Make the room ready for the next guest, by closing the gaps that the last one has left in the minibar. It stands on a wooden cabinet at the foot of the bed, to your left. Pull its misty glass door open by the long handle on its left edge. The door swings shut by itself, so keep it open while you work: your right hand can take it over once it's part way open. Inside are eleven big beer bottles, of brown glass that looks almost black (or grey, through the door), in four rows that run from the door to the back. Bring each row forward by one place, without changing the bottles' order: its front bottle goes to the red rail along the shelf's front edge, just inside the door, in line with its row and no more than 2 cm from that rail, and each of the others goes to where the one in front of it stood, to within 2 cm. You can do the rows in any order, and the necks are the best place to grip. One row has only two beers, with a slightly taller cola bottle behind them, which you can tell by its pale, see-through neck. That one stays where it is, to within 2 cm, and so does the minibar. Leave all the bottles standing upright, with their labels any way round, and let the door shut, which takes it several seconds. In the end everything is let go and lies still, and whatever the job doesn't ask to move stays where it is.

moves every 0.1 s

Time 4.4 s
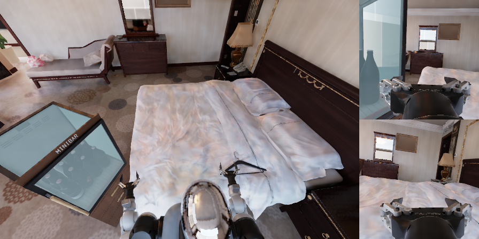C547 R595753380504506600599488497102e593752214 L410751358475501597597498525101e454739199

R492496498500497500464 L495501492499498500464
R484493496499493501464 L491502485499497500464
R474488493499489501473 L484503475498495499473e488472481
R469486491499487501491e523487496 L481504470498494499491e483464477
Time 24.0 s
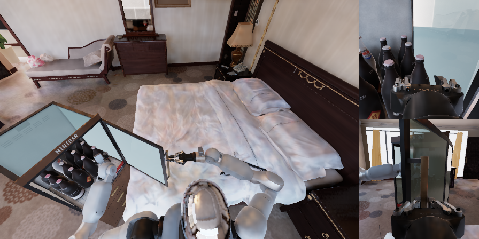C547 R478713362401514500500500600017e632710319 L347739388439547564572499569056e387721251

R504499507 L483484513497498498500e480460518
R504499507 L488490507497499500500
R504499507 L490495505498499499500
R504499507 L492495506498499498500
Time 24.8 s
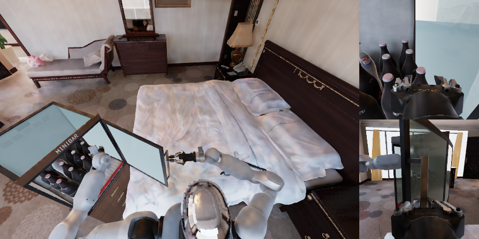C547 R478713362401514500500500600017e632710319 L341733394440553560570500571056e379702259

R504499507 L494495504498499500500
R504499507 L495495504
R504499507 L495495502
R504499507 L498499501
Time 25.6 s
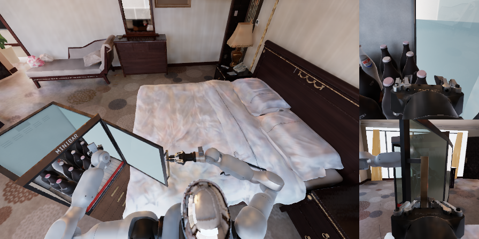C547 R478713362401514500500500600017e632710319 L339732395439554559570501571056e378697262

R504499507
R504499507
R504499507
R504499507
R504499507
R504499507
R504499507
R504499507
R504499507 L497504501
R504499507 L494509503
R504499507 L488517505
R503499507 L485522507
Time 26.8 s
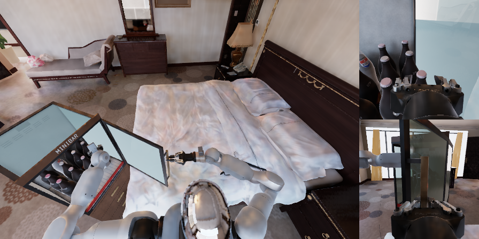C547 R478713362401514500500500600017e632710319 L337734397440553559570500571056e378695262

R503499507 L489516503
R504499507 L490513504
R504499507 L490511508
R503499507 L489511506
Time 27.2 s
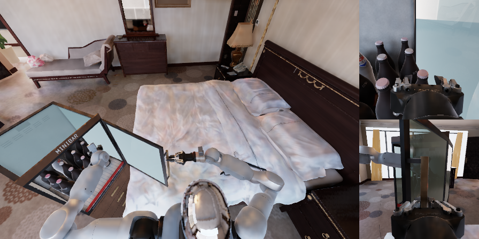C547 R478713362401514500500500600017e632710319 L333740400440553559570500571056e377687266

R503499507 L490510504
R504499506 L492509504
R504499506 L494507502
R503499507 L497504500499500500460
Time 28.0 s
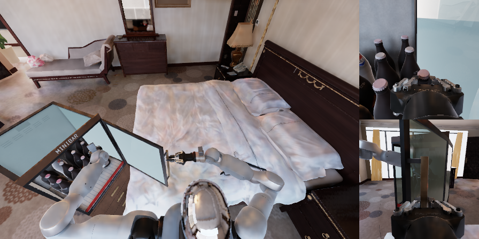C547 R478713362401514500500500600017e632710319 L330743402440554559570500572023e378679271

R503499506 L500500500500500500478
R504499507 L499500500500500500478
R504499507 L499497499
R503499506 L500495500501500501490
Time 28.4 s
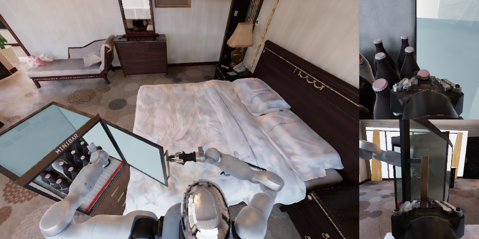C547 R478713362401514500500500600017e632710319 L330743402440554559570501571024e378680271

R503499506 L499493500
R504499506 L499491501
R504499506 L499489501
R503499506 L500488502
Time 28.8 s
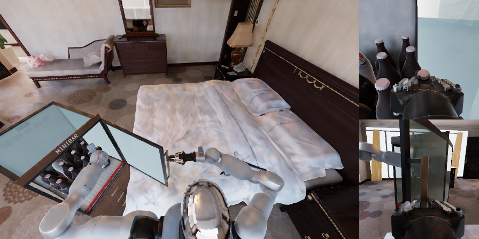C547 R478713362401514500500500600017e632710319 L330743401440555558570501571024e377682269

R503499506 L500488504
R504499506 L500488505
R504499506 L500488505
R503499506 L500488505
R503499506 L500488506
R504499506 L499488506
R504499506 L499489505
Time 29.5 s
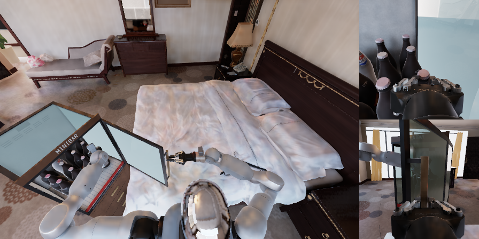C547 R478713362401514500500500600017e632710319 L330743400440555558570501572024e377682269

R503499506 L499490505
R503499506 L499490505
R504499506 L500493504
R504499506 L500496502
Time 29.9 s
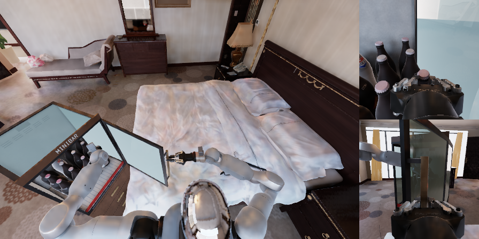C547 R478713362401514500500500600017e632710319 L330741402439554559570501571023e377682269

R503499506 L500498500
R503499506 L500499500
R504499506
R504499506
R503499506
R503499506
R504499506 L502501499
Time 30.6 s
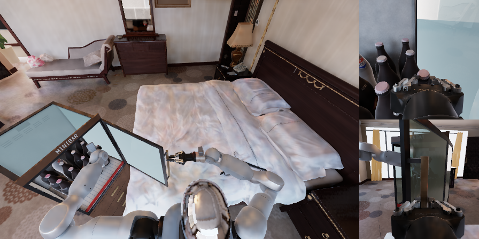C547 R478713362401514500500500600017e632710319 L330740402439553559570500572023e377682269

R504499506 L507501497
R503499506 L512500496499501499490
R503499506 L519499495
R504499506 L524498494
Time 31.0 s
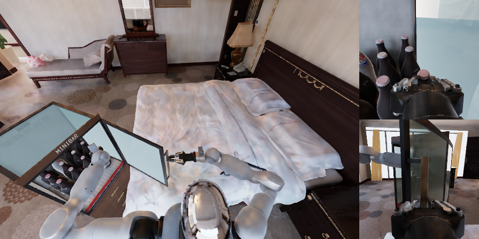C547 R478713362401514500500500600017e632710319 L334741399440555558570502571023e377687267

R504499506 L529498493500502499490
R503499506 L532500492
R503499506 L531499493
R503499506 L529498493500502499490
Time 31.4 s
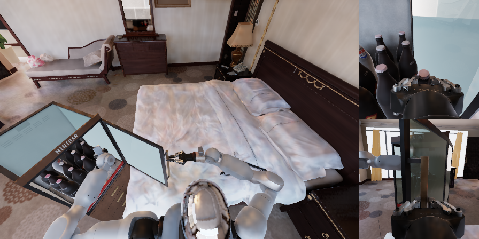C547 R478713362401514500500500600017e632710319 L344741395440555558570501571023e378696262

R504499506 L524499495
R504499506 L519501495
R503499506 L512504497
R503499506 L507505499
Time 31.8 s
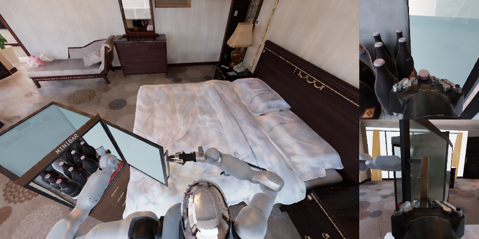C547 R478713362401514500500500600017e632710319 L351741393442556559571500570023e379699260

R503499506 L504506499
R504499506 L503509499
R504499506 L503510499
R503499506 L503509499
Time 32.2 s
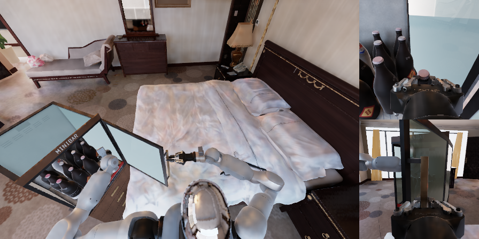C547 R478713362401514500500500600017e632710319 L351742393442556559571500570023e379699260

R503499506 L502506499499501500534
R504499506 L502505500500501500534
R503499506 L503509498499501499528
R503499506 L506521494496501498511
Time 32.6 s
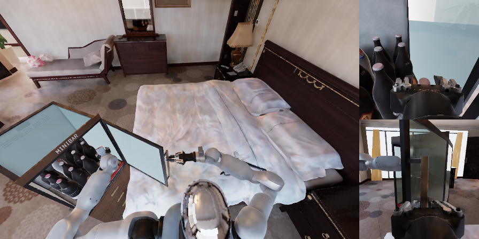C547 R478713362401514500500500600017e632710319 L350738395441552562572499570055e379699261

R504499506 L501516498495501498500
R504499506 L495511504495501498500
R503499506 L480499509
R503499506 L471499509
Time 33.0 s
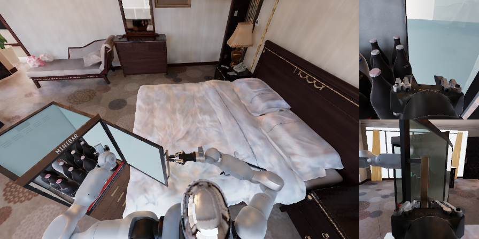C547 R478713362401514500500500600017e632710319 L348737398442553561573500569056e378694263

R503499506 L472503505498498499500
R503499506 L470505502498497499500
R504499506 L467508501497498499500
R504499506 L462508499497497500500
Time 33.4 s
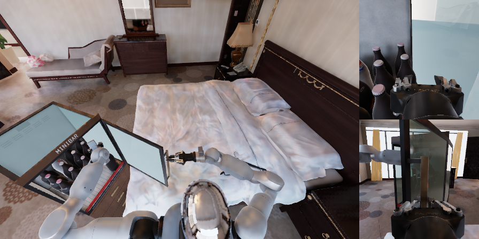C547 R478713362401514500500500600017e632710319 L334733403441553560571499571056e377685268

R503499506 L462509498497497500500
R503499506 L465510497497498499500
R503499506 L468510496498497499500
R503499506 L474511495497497499500
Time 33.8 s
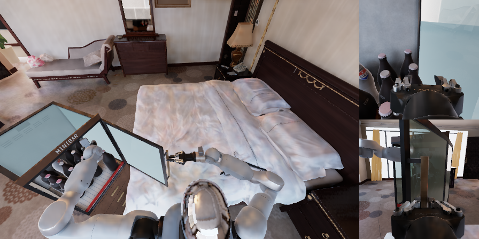C547 R478713362401514500500500600017e632710319 L322731405439553559569499572056e378677272

R504499506 L486513494497499500500
R504499506 L488512494
R503499506 L488514495497499499500
R503499506 L487512495497498499500
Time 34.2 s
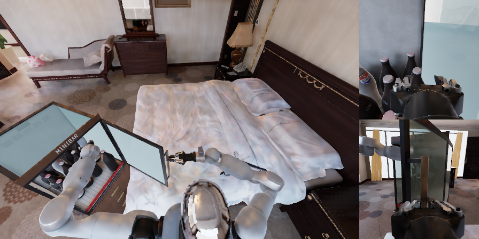C547 R478713362401514500500500600017e632710319 L317731406438552558568500573056e378674275

R503499506 L489512495
R503499506 L491513494
R504499506 L491511494
R504499506 L492511495
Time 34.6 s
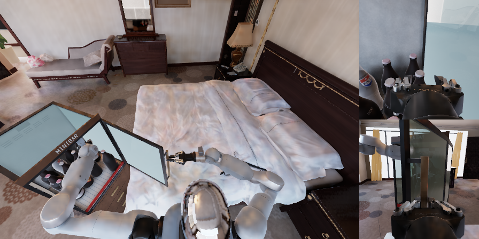C547 R478713362401514500500500600017e632710319 L314731406438552558568500573056e379672276

R503499506 L491511495
R503499506 L494512495
R503499506 L497512494
R503499506 L499512494
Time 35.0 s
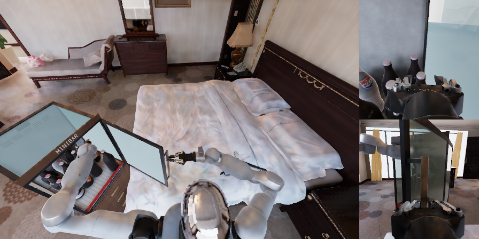C547 R478713362401514500500500600017e632710319 L312731406437552558568500573056e379671277

R503499506 L499512494
R504499506 L499512494
R504499506 L499512494
R503499506 L499510495
R503499506 L500507496
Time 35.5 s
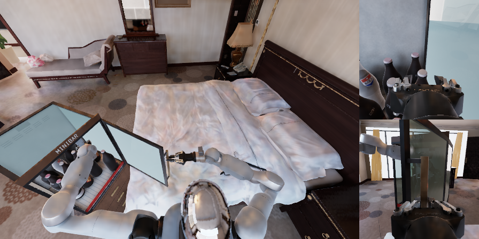C547 R478713362401514500500500600017e632710319 L312733405438554557568501574056e379671277

R503499506 L500504498
R503499506 L500502499
R503499506
R503499506
R504499506
R503499506
R503499506 L495506504
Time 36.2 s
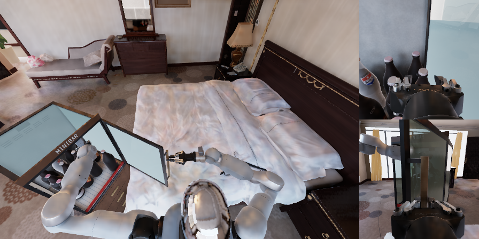C547 R478713362401514500500500600017e632710319 L312734405438554557568501573056e379671278

R503499506 L490511509
R503499505 L484514511
R503499505 L483513511
R503499505 L484512509
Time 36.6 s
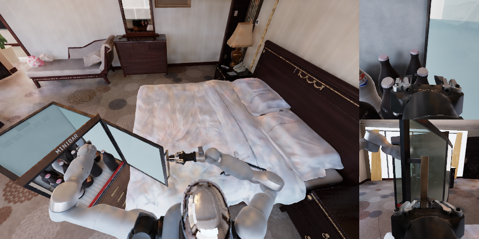C547 R478713362401514500500500600017e632710319 L307740410438555557568500573056e382667287

R503499505 L487509507
R503499505 L489507506
R503499505 L491505505
R503499505 L494502504
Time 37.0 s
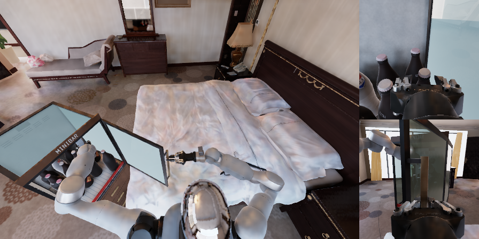C547 R478713362401514500500500600017e632710319 L304744412438555556568501574056e383667293

R503499505 L497500503501499500460
R503499505 L499498502501499500460
R503499505 L499498501500500500460
R503499505 L499498501500500501473
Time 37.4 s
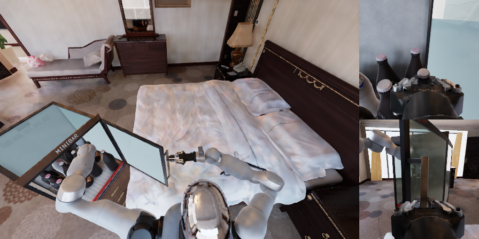C547 R478713362401514500500500600017e632710319 L304744412438555556567501574024e384667294

R503499505 L499498500500500501477
R503499505 L499498500501500500477
R503499505 L499498500501500500477
R503499505 L499496500
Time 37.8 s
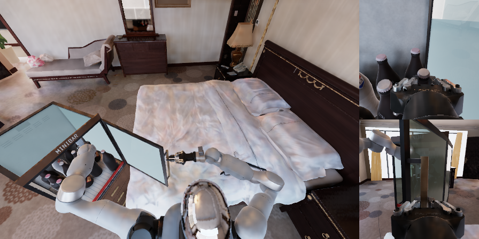C547 R478713362401514500500500600017e632710319 L304744412438555556568501574024e383667294

R503499505 L499493501501500501490
R503499505 L499491501
R503499505 L499489501
R503499505 L499488502
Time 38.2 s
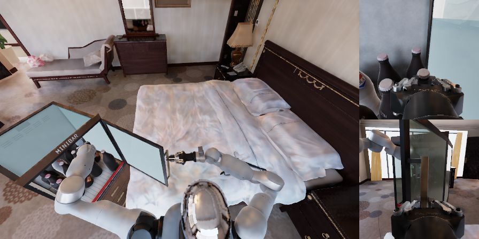C547 R478713362401514500500500600017e632710319 L304744411438555556568501574024e383667293

R503499505 L499486504
R503499505 L499486506
R503499505 L499487507
R503499505 L498487507503500502490
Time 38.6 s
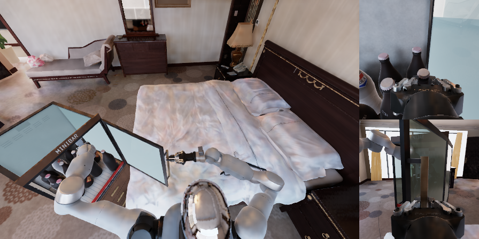C547 R478713362401514500500500600017e632710319 L304744411438556555567502574024e383667292

R503499505 L498486507503500502490
R503499505 L498486507503500502490
R503499505 L498487507
R503499505 L499488506
R503499505 L500490505
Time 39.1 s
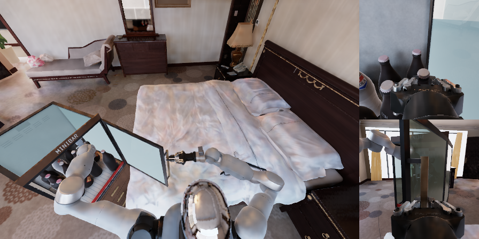C547 R478713362401514500500500600017e632710319 L304742411437554556567501574024e383667292

R503499505 L500493504
R503499505 L500497502
R503499505
R503499505
R503499505
R503499505 L501499500
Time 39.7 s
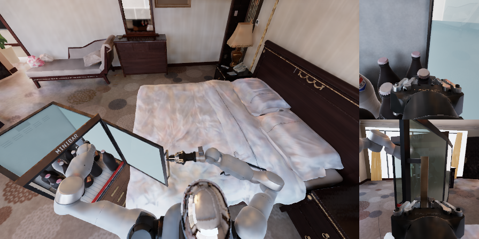C547 R478713362401514500500500600017e632710319 L304741412437553557567501574024e383667292

R503499505 L503499500
R503499505 L509500498
R503499505 L515503495499500499490
R503499505 L523504491
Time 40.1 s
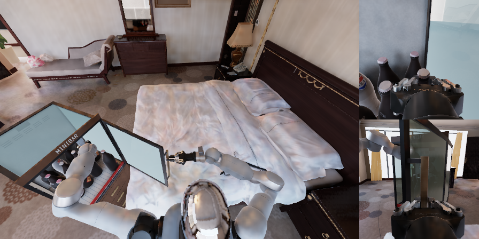C547 R478713362401514500500500600017e632710319 L307740411437553556567501574024e382667289

R503499505 L530504490499502498490
R503499505 L536505489499502498490
R503499505 L540504489499502498490
R503499505 L528504494
